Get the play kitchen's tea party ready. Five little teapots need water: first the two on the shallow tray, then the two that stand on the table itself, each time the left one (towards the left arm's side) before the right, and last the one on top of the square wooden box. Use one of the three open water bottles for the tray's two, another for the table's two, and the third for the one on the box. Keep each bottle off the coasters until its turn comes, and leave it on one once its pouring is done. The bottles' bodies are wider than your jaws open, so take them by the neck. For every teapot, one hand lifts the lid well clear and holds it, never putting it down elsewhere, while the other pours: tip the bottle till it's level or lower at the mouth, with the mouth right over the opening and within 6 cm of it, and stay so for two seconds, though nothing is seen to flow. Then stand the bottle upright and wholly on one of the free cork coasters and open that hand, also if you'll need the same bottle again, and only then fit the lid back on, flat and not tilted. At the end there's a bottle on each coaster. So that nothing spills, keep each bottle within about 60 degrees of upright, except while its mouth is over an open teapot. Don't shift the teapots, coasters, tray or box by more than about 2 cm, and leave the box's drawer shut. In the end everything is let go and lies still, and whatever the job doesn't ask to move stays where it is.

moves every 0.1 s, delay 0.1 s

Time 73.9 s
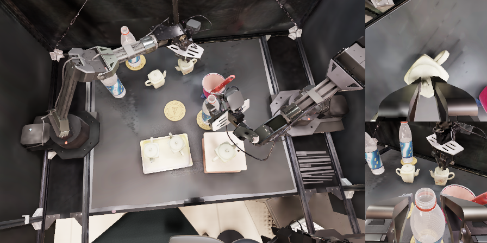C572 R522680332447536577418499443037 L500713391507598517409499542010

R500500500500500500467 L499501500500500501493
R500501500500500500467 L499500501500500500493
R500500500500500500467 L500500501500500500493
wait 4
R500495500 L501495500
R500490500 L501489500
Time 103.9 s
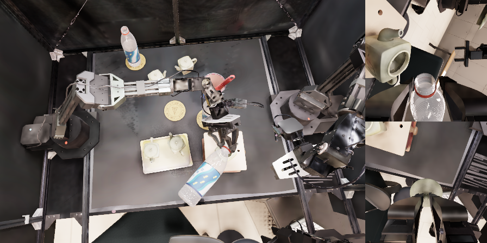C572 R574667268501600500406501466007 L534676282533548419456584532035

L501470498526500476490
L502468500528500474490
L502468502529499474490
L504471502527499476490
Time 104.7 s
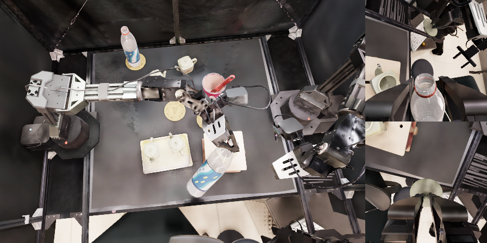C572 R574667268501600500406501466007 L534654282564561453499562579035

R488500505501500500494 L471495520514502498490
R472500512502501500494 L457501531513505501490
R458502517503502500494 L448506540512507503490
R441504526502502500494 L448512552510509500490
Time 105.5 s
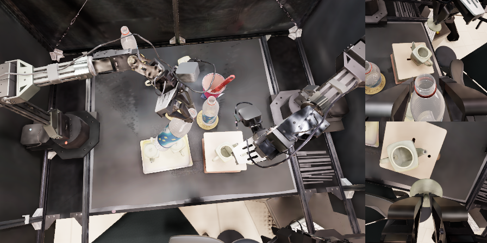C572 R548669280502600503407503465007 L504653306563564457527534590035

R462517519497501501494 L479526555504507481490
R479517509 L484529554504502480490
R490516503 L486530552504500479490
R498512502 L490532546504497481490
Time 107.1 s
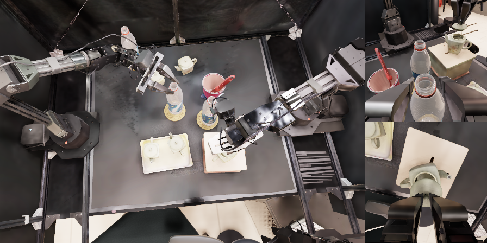C572 R536677285501600499406501465007 L492674337586535462542497591034

L500507501
L500503500
hold
hold
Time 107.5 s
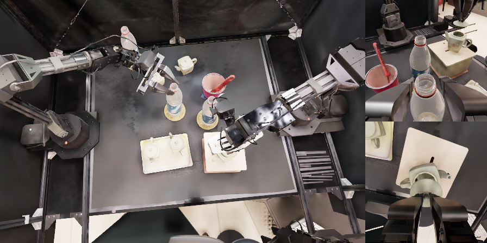C572 R536677285501600499406501465007 L492677338585535461542500591034

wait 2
L500503500
L499505501
L499508500
L498509501
L499506501
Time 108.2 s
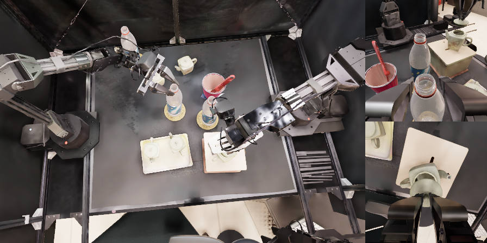C572 R536677285501600499406501465007 L492678338585536461542501591034

L499503501
hold
hold
L499501500500500500520
L499501500500500500520
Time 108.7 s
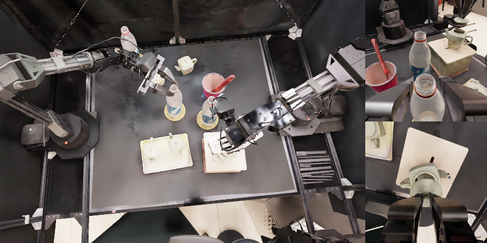C572 R536677285501600499406501465007 L492679338585536461542501591035

L499501500500500501517
hold
hold
hold
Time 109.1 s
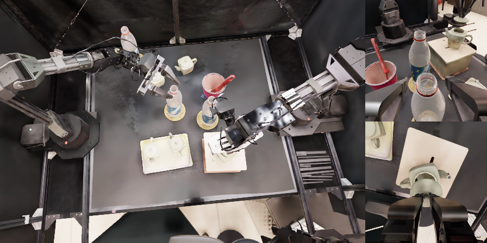C572 R536677285501600499406501465007 L492680338585536460542501591052

hold
R500507500
R499513499
R499516500
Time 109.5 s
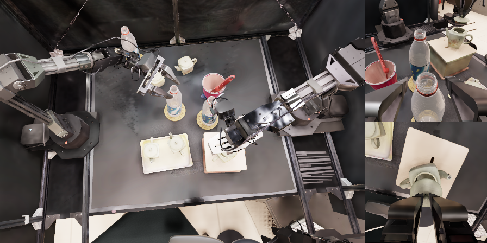C572 R536678285501600499406501465007 L492680338584536461542501591052

R499516500
R500513500
R500510500
R501508500
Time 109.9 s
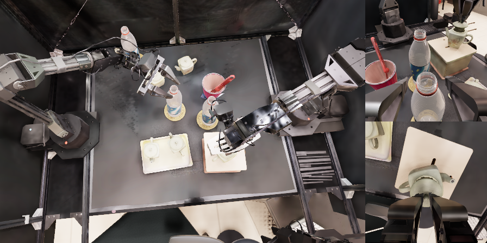C572 R535682285500600499406500465007 L492680338584536461542501591052

R500508500
R500508499
R500509500
R500507500
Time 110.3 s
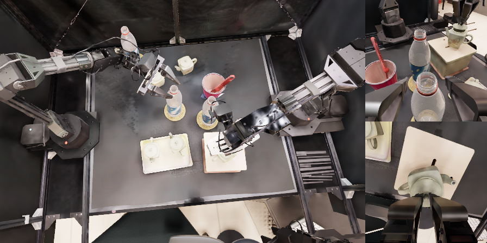C572 R535683285500600499406500465007 L492680338584537461542501591052

R500507500
R500505500
R500504500
R501503500501500500518
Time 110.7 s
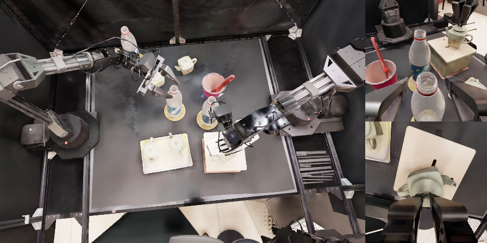C572 R535685285500600499406500465007 L492680338584537461542501591052

R501503499501500500518
R501502500501500500514
hold
R501502499
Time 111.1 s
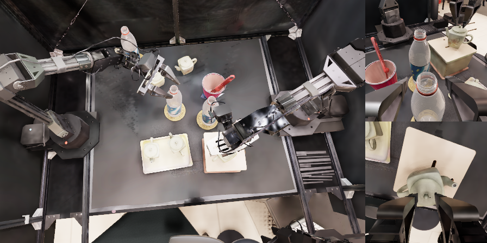C572 R535685286500600499406500465023 L492680338584537461542501591052

hold
hold
hold
hold
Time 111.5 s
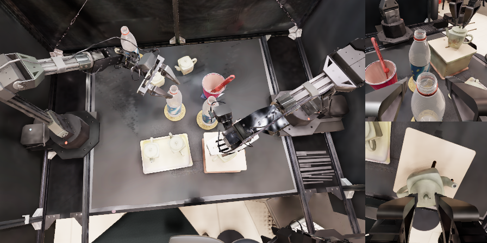C572 R535685286500600500406500466023 L492680338584536461542501591052

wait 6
R500495500 L497496502
R500491501 L494492503
R499481500 L487482507
R496472499 L482475510
R499468500 L473469507
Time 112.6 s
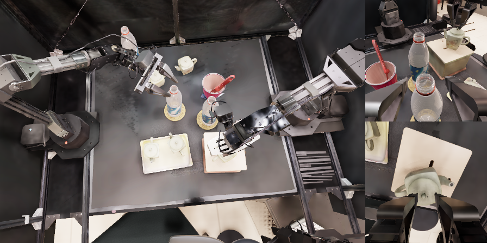C572 R536683286502600501406502466023 L489676338584536460542502591052

R503468501 L466468502
R515465508499500501529 L460469494
R525459513498500502529 L455473488
R531461517498500503517 L464483488
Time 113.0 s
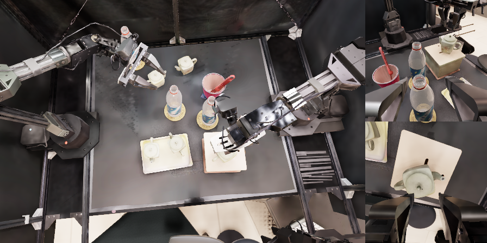C572 R539675288503600501406503466043 L478663338585536461542500591052

R533468518 L474493490
R527479515 L487501495
R519485510 L494505498
R510492505 L498508501498499501500
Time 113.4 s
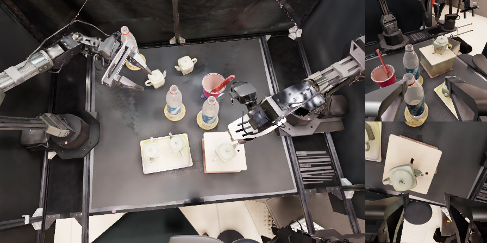C572 R548665293501600500406501466052 L470657335585536461542499591052

R505496503 L499507502
R503497501 L499507502497499501500
R502497501 L499507502
R501497500 L500506502
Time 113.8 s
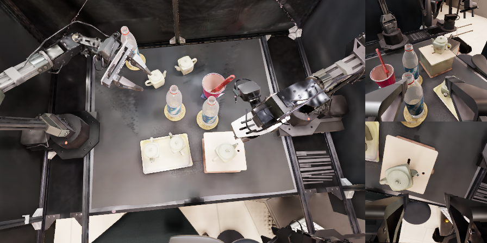C572 R550665294501600500406501466052 L470658335585536461542500591052

R501497500 L500505501
R501498501 L501503500
R501498501 L500501500
hold
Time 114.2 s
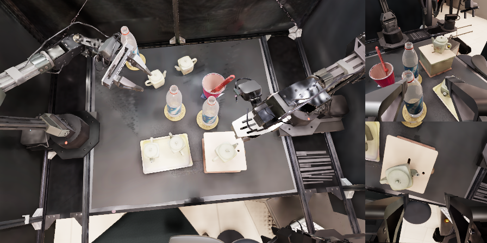C572 R550664294501600500406501466052 L469659335585536461542501591052

hold
hold
hold
hold
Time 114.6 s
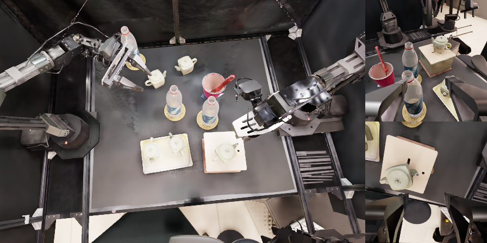C572 R550664294501600500406501466052 L469659335585536461542501591052

hold
hold
hold
hold
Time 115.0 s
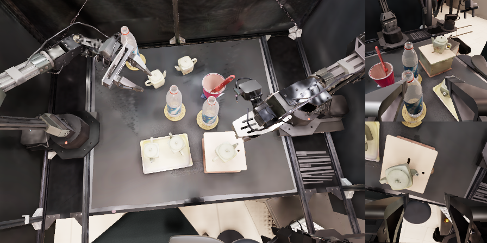C572 R550664294501600500406501466052 L469659335585536461542501591052

hold
hold
hold
hold
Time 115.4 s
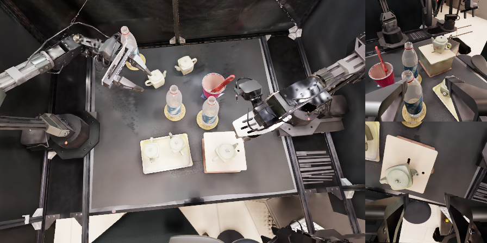C572 R550664294501600500406501466052 L469659335585536461542501591052

done
